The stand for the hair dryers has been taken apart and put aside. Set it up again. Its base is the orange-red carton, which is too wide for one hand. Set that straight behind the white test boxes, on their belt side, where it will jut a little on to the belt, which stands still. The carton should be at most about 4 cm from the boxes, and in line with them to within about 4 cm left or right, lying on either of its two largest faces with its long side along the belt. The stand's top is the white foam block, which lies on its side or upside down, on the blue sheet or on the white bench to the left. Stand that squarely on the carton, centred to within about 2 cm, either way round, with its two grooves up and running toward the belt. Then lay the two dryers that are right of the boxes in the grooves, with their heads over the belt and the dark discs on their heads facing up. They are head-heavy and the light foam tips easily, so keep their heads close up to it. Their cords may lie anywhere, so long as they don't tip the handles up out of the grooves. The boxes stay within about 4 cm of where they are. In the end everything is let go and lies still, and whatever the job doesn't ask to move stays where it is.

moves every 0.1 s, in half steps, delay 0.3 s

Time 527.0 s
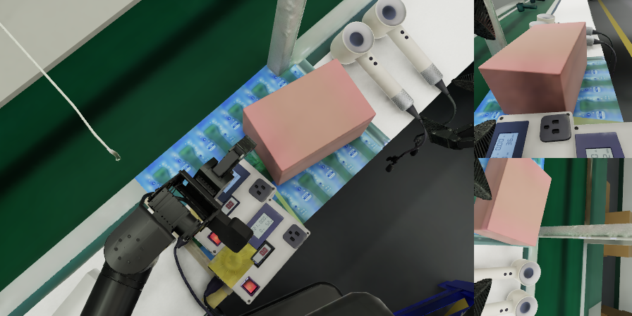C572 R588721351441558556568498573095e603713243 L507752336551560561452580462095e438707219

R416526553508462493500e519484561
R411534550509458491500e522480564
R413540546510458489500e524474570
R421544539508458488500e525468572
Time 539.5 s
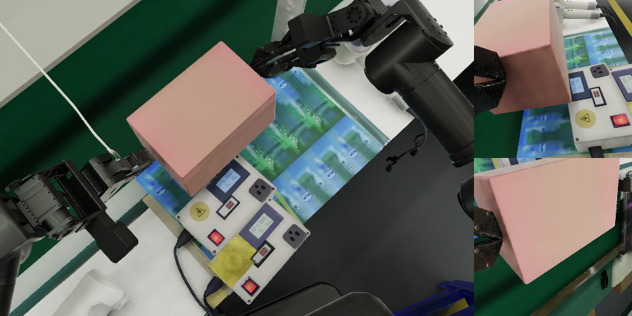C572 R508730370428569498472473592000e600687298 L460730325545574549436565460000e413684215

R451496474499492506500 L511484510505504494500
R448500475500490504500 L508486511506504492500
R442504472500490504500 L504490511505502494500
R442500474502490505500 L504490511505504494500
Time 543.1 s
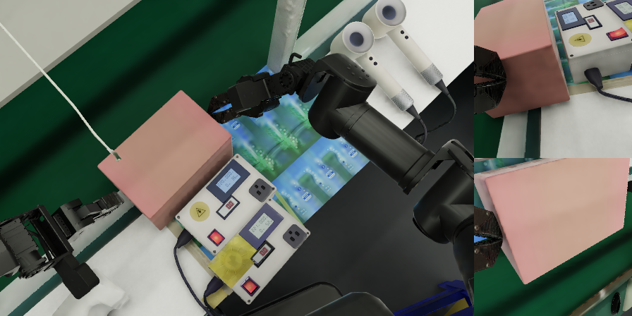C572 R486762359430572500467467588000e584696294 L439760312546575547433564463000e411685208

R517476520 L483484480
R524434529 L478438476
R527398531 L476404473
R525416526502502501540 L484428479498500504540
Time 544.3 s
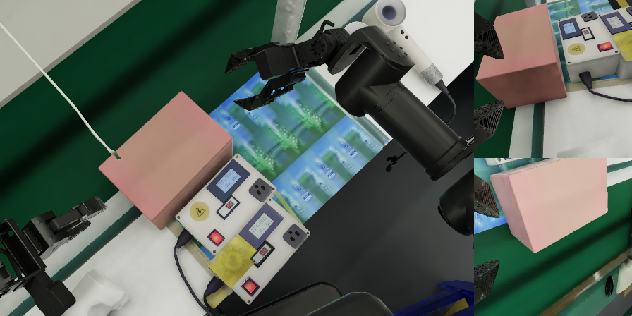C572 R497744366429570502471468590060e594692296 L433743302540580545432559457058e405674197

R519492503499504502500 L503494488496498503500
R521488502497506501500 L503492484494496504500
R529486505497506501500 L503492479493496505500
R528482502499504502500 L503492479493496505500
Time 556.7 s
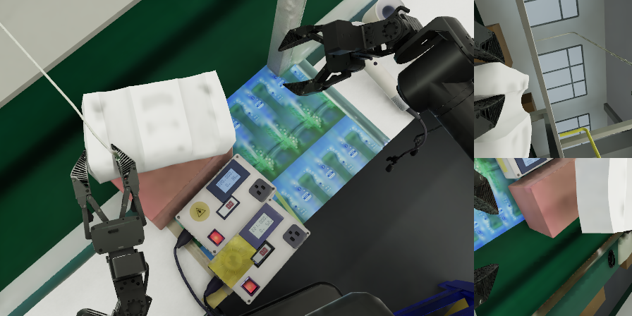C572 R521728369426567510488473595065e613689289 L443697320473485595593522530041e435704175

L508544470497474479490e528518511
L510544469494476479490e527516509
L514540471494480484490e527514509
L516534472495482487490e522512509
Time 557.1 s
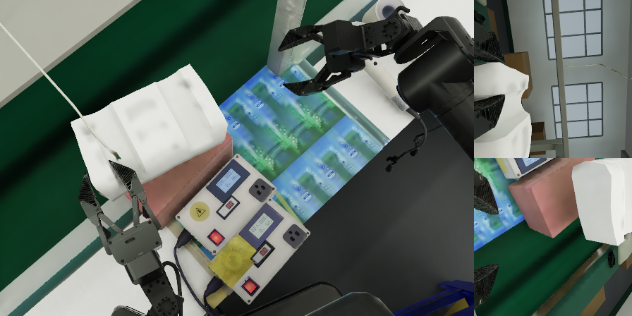C572 R521728369426567510488473595065e613689289 L441707314450493587586506550041e441708177

L516532472495484487490e521510508
L516526477495486488490e519510507
L514522480495488491490e516508508
L514514485497492492490e513506506
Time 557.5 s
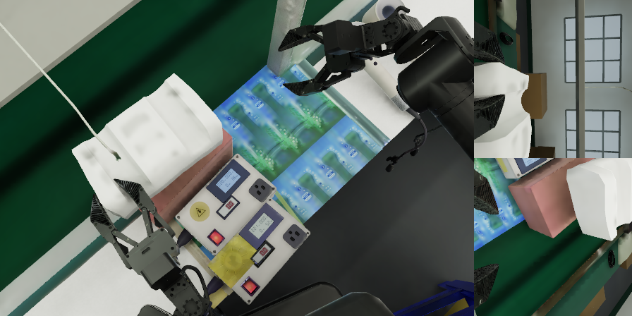C572 R521728369426567510488473595065e613689289 L442715307437503578578500563041e446711179

L512510490498494495490e509504504
L509504495e507504504
L506500501e504502502
hold
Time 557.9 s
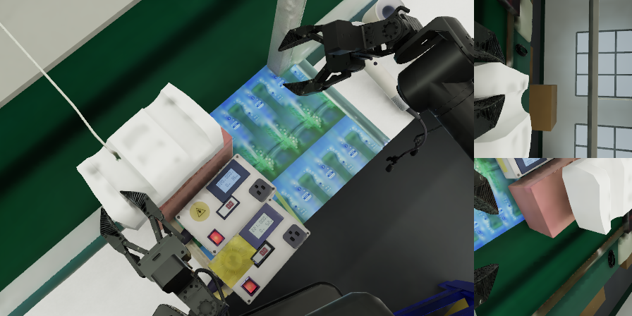C572 R521728369426567510488473595065e613689289 L444720303431509572572498569041e448712180

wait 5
L501510507
L502518514
L503526517
L505524518e532512502
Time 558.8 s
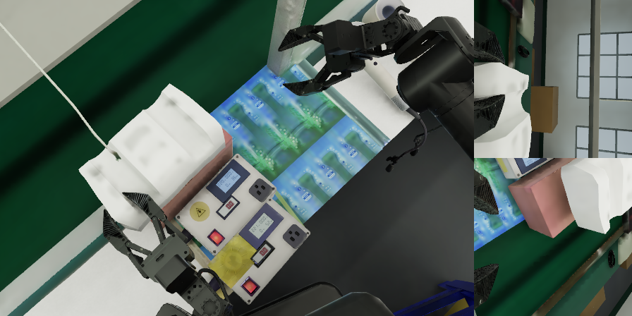C572 R521728369426567510488473595065e613689289 L445720303430510571571497570041e449712181

L503522517e536510500
L501528512501500498490
L500528513
L501528516
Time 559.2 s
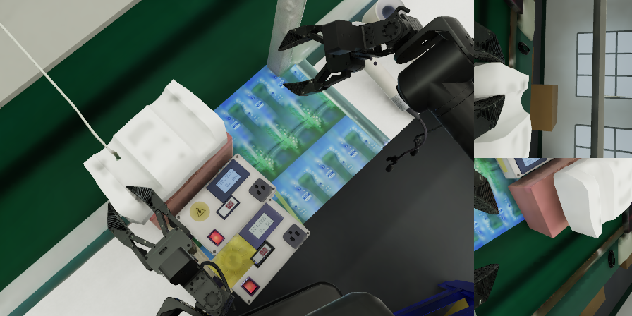C572 R521728369426567510488473595065e613689289 L446724307431509572572497570041e453714182

L502524519
L503522517
L502524514
L502526514
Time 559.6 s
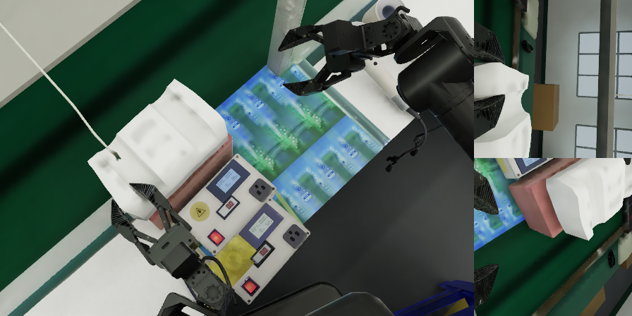C572 R521728369426567510488473595065e613689289 L446729310431509572572496570041e456715184

L503528512
L503528512
L501528512
L501518507
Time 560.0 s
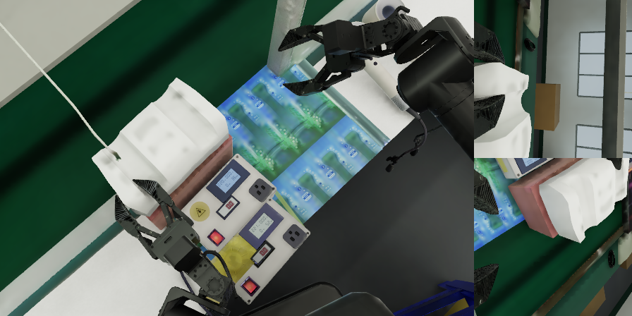C572 R521728369426567510488473595065e613689289 L446734312431509572572496570041e458716187

L501512503500500500517
L500510500498500499517e490500506
L501510498497500501515e491498505
L500502500499500502507
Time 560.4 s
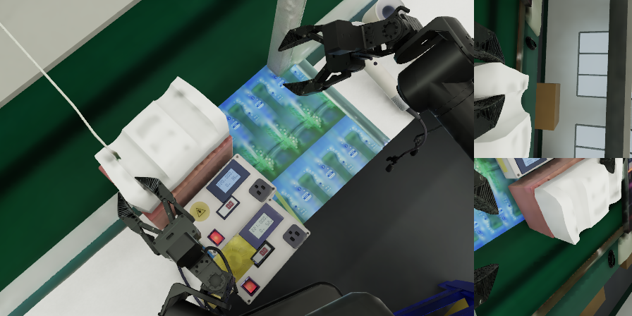C572 R521728369426567510488473595065e613689289 L446737314431508572572495570041e459717189

hold
hold
hold
hold
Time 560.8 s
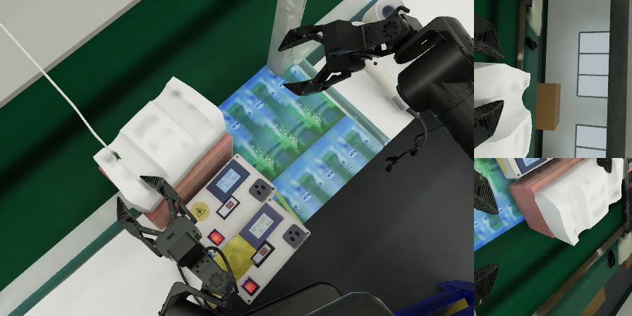C572 R521728369426567510488473595065e613689289 L447738315431508572572496570056e459717190

L511456486
L522410473
L511414463503518499539
L492448456502534501538
L474470447497538505530
L477464451498538504513
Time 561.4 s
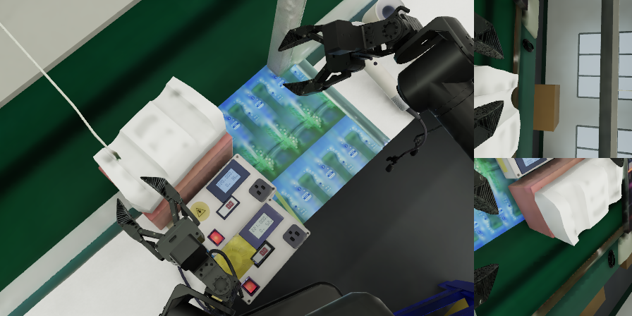C572 R521728369426567510488473595065e613689289 L449728311432509573573496568060e455715186

L477464451498538504500
L477464451500538504500
L477466451499538506500
L480468450497538505500
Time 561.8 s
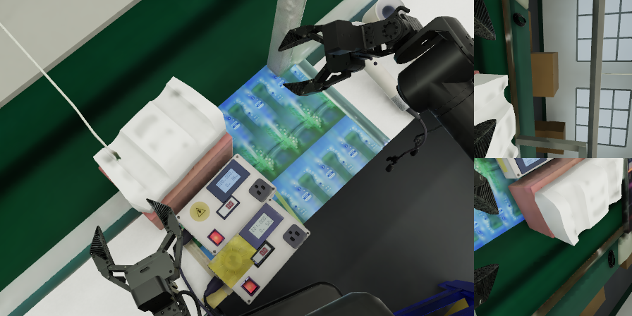C572 R521728369426567510488473595065e613689289 L446721302454509589589497546095e434700171

L482468451497538505500
L482470451497538505500
L488490470496524505500
L499506488496508505500
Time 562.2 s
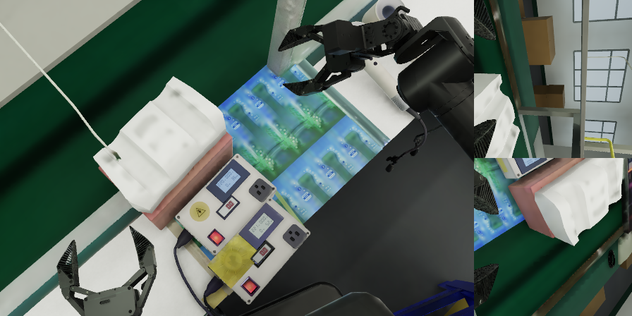C572 R521728369426567510488473595065e613689289 L441713293480507598598499521095e413673166

L504504497
hold
hold
hold
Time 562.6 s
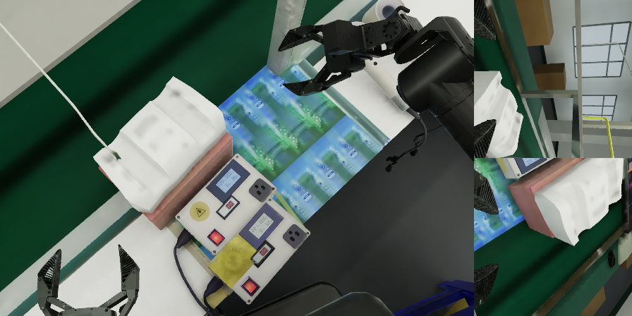C572 R521728369426567510488473595065e613689289 L439710288492508599600502507095e403654173

R511508505496506503500e504504493
R539526521491522514500e511514477
R585556544483542525500e524526451
R643590554479560530500e532534429
R700610555476576531500e540534413
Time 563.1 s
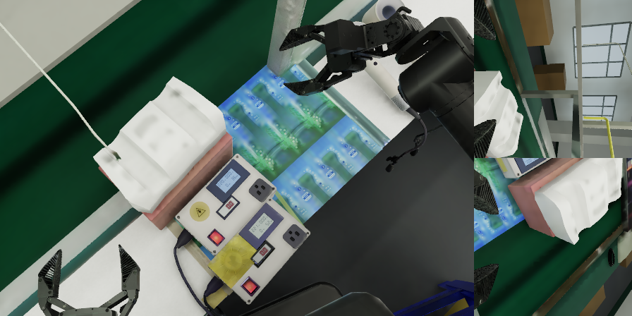C572 R523729371425565512492473596065e614689287 L439710288492508599600502508095e404655173

R744620539476582526500e544526406
R762616519480580519500e541516411
R733594498486566511500e534508425
R658560486491542505500e522502451
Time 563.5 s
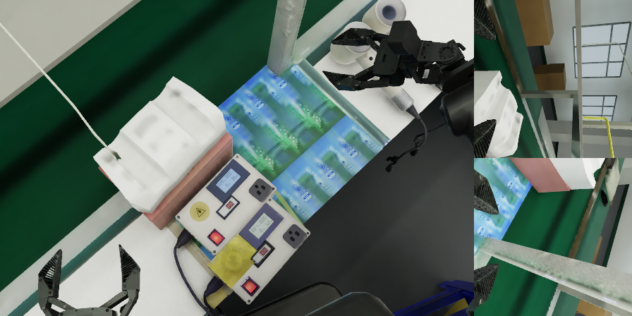C572 R553743383423551539540489591065e620695275 L439710288492508599600502508095e404655173

R568528489497518501500e510502476
R515506496
hold
hold
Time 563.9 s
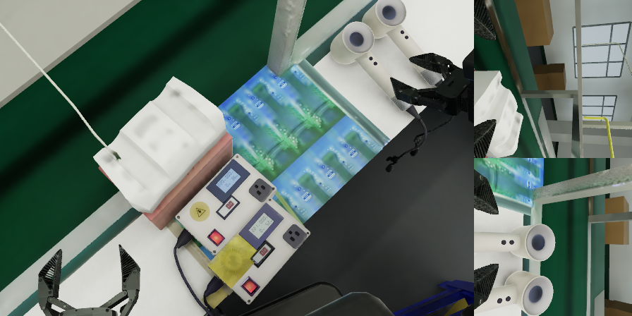C572 R592758384440550562572499570065e626696263 L439710288492508599600502508095e404655173

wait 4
R496512505
R491522509
R487528509
R486526511
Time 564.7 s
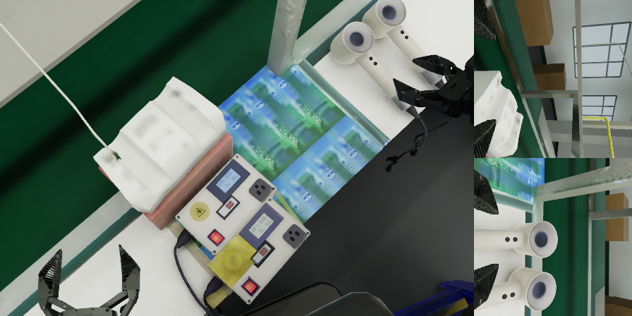C572 R593759384441550563573499569065e626696262 L439710288492508599600502508095e404655173

R488526512
R488526512
R486526511
R487522509
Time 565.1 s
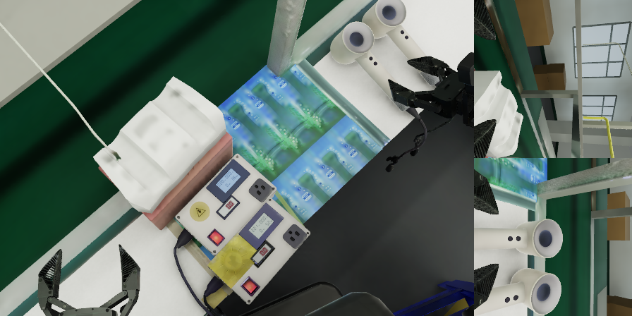C572 R591764386441550564573499568065e623698265 L439710288492508599600502508095e404655173

R487520509
R488522512
R485524513
R484524514
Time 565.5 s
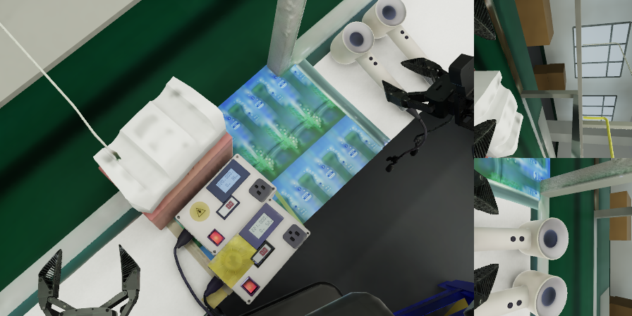C572 R589769388441550564573499568065e618699269 L439710288492508599600502508095e404655173

R481522515
R481522515
R482522514
R488518512
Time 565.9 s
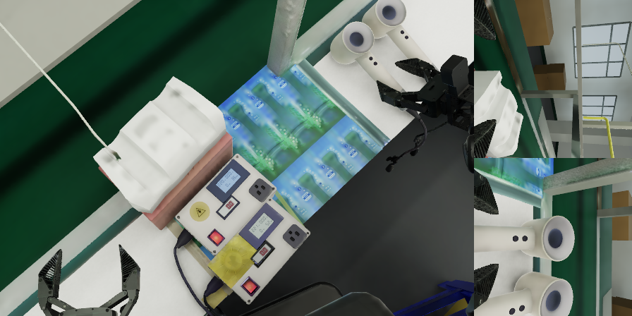C572 R587774390441550564573499568065e614700274 L439710288492508599600502508095e404655173

R491508509499500502460
R495500506499500502460
R497500501500500500460
R496500498500498500460
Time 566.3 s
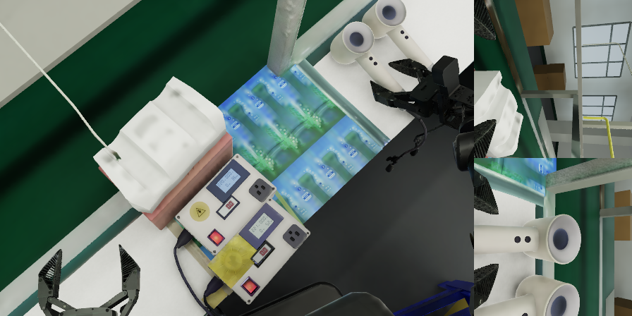C572 R585778392441550564573499568063e608699280 L439710288492508599600502508095e404655173

R496500498500498500462
R498500499498500499462
R498500499500500500462
R501484498
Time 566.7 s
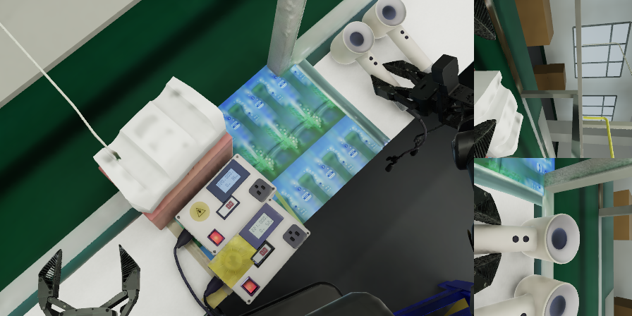C572 R585778392441549564573500568038e607699281 L439710288492508599600502508095e404655173

R504468497
R497436488
R494412481
R472412457
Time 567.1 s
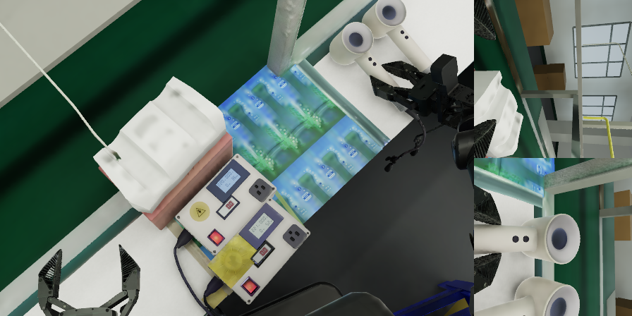C572 R584777392440550563573501568038e609699278 L439710288492508599600502508095e404655173

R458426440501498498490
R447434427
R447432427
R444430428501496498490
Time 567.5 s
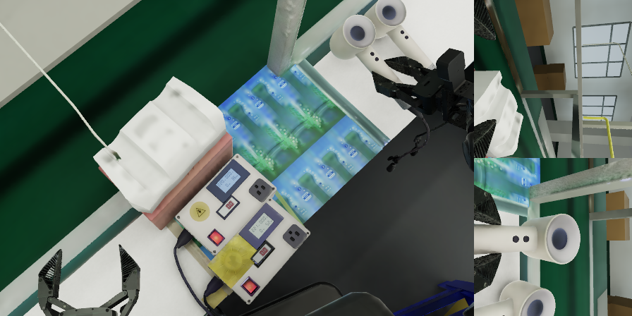C572 R580763386441550563574501568038e620700264 L439710288492508599600502507095e404655173

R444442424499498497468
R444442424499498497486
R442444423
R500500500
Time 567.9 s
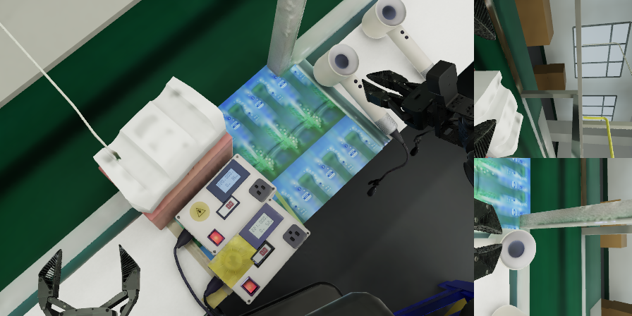C572 R569750373441550563573501568007e627698251 L439710288492508599600502507095e404655173

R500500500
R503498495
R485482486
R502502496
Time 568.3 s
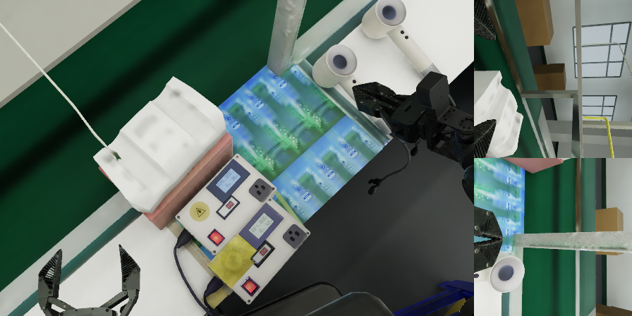C572 R563744365440551562572501569000e629697245 L439710288492508599600502507095e404655173

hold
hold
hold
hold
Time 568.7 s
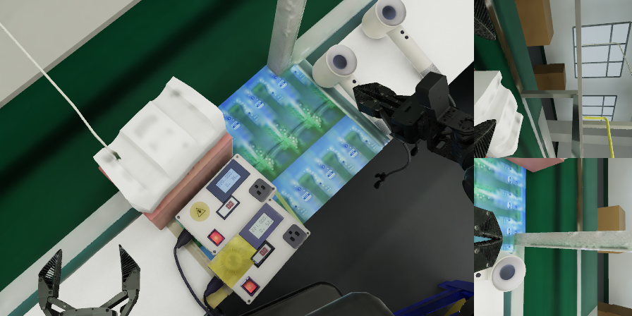C572 R562742364440551562572500569000e629697245 L439710288492508599600502507095e404655173

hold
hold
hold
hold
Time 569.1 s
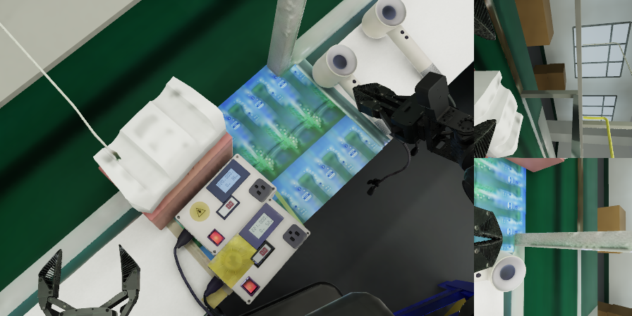C572 R562742364440551562572500569000e629697245 L439710288492508599600502507095e404655173

hold
hold
hold
hold
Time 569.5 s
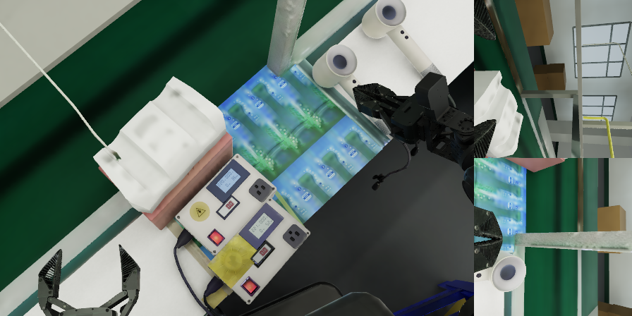C572 R562742364441551562572500569000e629697245 L439710288492508599600502507095e404655173

hold
hold
hold
hold
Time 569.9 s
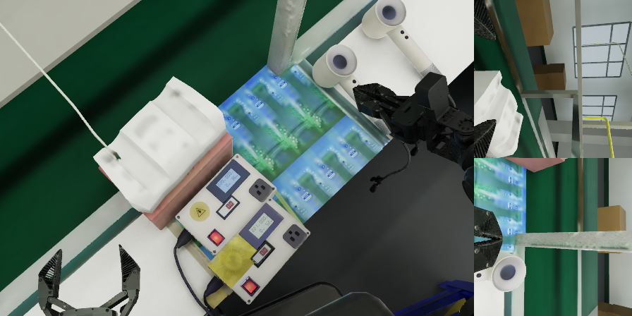C572 R562742364441551562572500569000e629697245 L439710288492508599600502507095e404655173

hold
R510506503499500502540
R518514504498500504540
R526520506496500503540
R526520506496500503540
R524518510498500504530
R524518510498498504520
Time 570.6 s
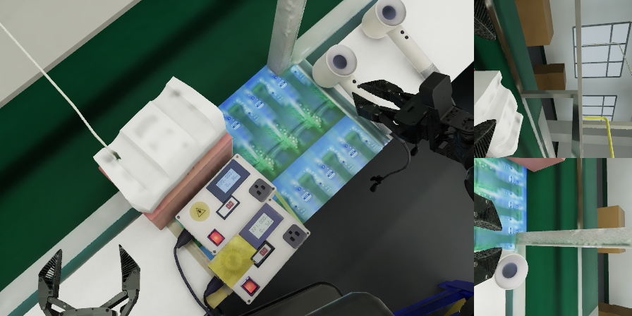C572 R564744364440551562572502569030e629697245 L439710288492508599600502507095e404655173

R514510507499498502508
R514510507
R516512508498498504500
R523520507
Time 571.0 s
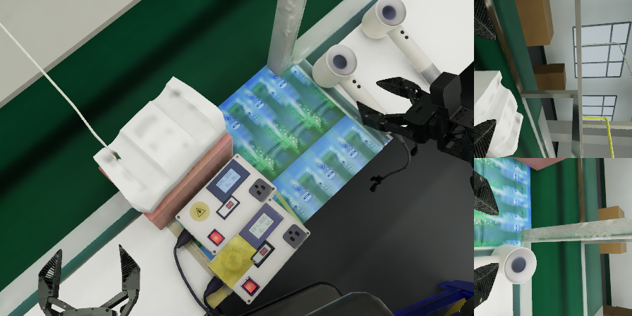C572 R568748365438550560572505569064e629697245 L439710288492508599600502507095e404655173

R522518509498500504500
R519516507
R517516506498498504500
R513514506
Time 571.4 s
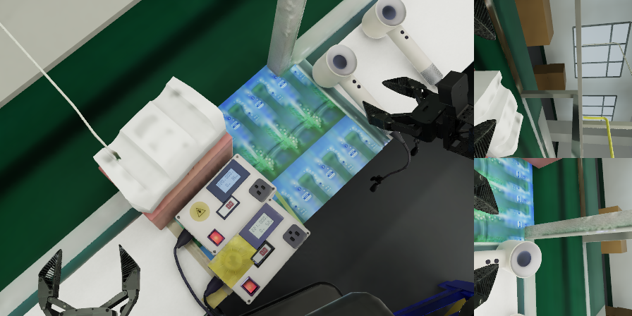C572 R572750367437549559571508570065e629697246 L439710288492508599600502507095e404655173

R514512507
R511508505497498501500
R511510505
R510508507
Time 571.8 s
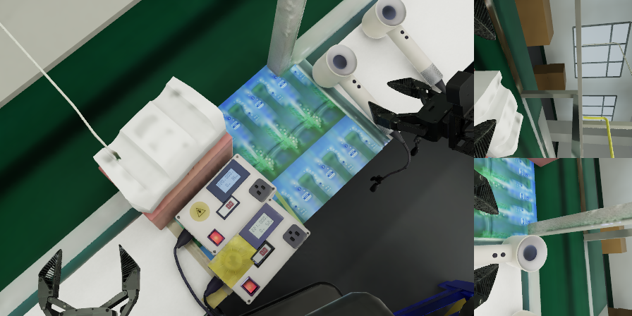C572 R576753368435549559571510570065e629697248 L439710288492508599600502507095e404655173

R507508504
R507506504499498502500
R507506504
R507506504
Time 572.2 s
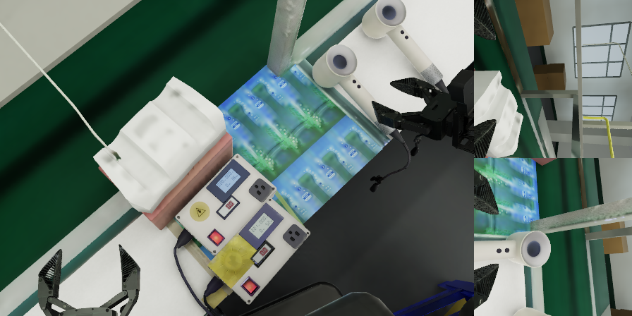C572 R578755368435549558570511570065e629697249 L439710288492508599600502507095e404655173

R505506503
R505506503499498502500
R505506503
R506504505
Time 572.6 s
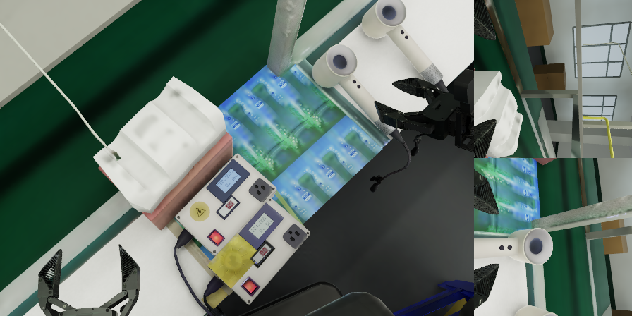C572 R579756369434548557570512570065e628697250 L439710288492508599600502507095e404655173

R505504504
R505504503
R505506503499498502500
R507506504
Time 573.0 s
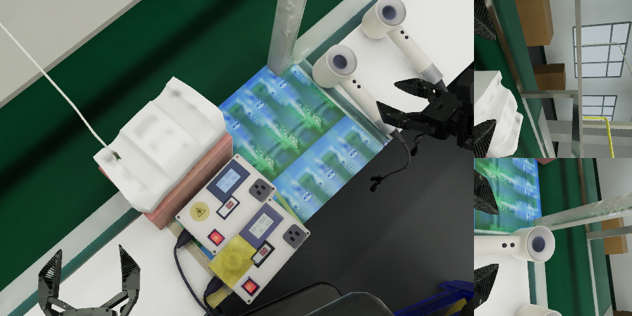C572 R581758369433548557570513571065e628698251 L439710288492508599600502507095e404655173

R505504504
hold
hold
hold
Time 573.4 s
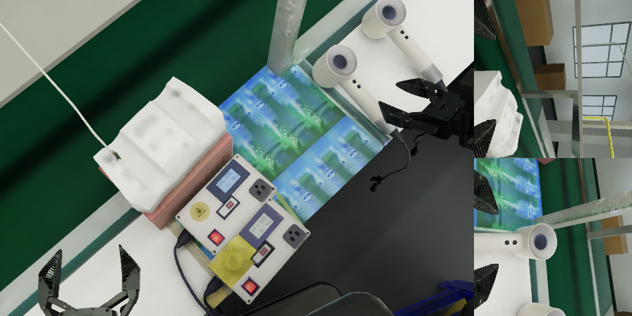C572 R582759370432548556569515571065e628698252 L439710288492508599600502507095e404655173

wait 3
R496510503
R492522507
R488526507
R485526508
R487526509
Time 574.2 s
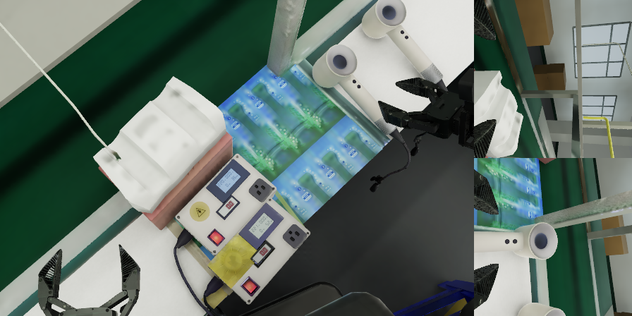C572 R582760370432548556569514571065e627698253 L439710288492508599600502507095e404655173

R487526509497502501500
R487526509
R488522510
R487522509
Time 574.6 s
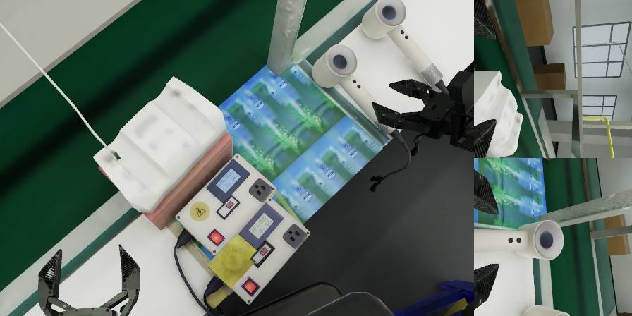C572 R580765372432548556569514571065e624700256 L439710288492508599600502507095e404655173

R482522509
R480524508
R480524508
R481524511
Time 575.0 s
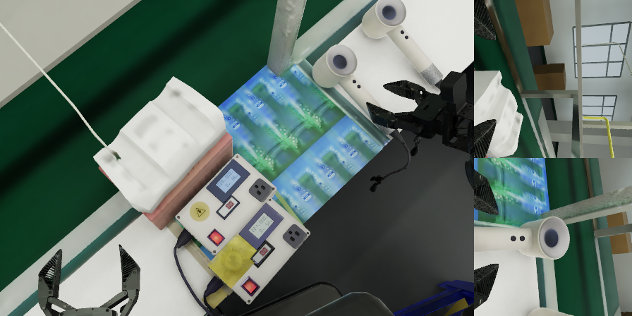C572 R578770374433549556569514571065e621702259 L439710288492508599600502507095e404655173

R481524511
R481522511
R483518507
R489508504499500502460
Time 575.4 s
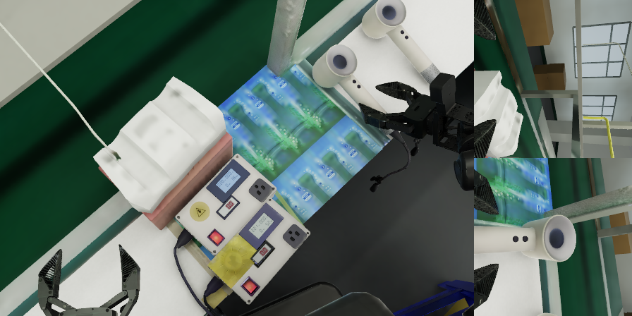C572 R575775376433549556569514571065e617703262 L439710288492508599600502507095e404655173

R495502502500500500460
R497500501500500500460
R498502499500500500460
R496500498500500500462
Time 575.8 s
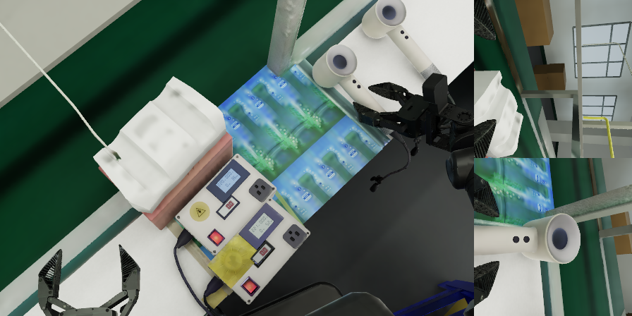C572 R573778377433549556569515571050e614704265 L439710288492508599600502507095e404655173

R496500498500500500462
R498500499500500500462
R499484497
R500466496
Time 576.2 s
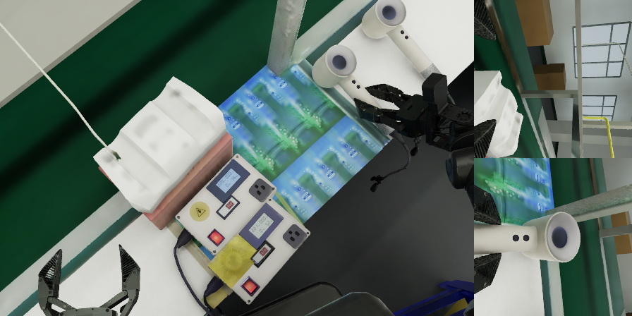C572 R573778377433549556569514570038e614704265 L439710288492508599600502507095e404655173

R495430493
R489402495
R464396482
R447406472504498497490
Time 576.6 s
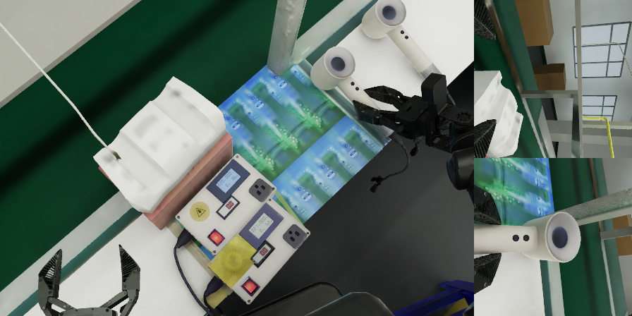C572 R572775375433550555569516570038e616704262 L439710288492508599600502507095e404655173

R433410465502496496490
R431406468503498495490
R432404471504498495490
R428404469
